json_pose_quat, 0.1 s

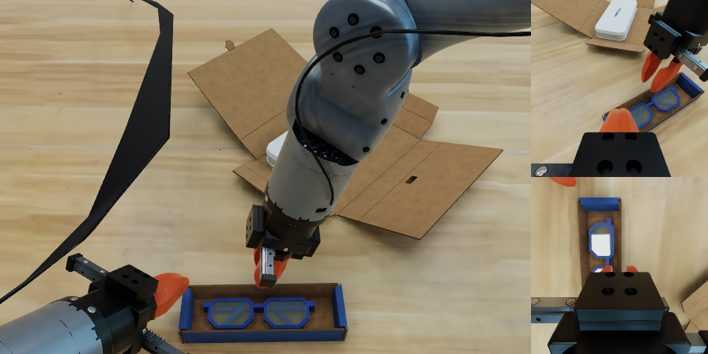R 232 38 62, -2 28 -96, 100 5 0, 17. L 186 121 106, 73 -39 -56, -47 -88 0, 0. Camera -62 19 521, 69 4 -72, 4 -100 -1
{"right": {"position": [0.232, 0.038, 0.062], "rotation": [0.102, -0.683, -0.717, -0.096], "gripper": 0.017}, "left": {"position": [0.186, 0.121, 0.106], "rotation": [0.113, 0.857, -0.216, 0.454], "gripper": 0.000}}

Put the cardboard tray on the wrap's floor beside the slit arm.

{"right": {"position": [0.232, 0.039, 0.056], "rotation": [0.103, -0.684, -0.716, -0.097]}, "left": {"position": [0.186, 0.121, 0.105]}}
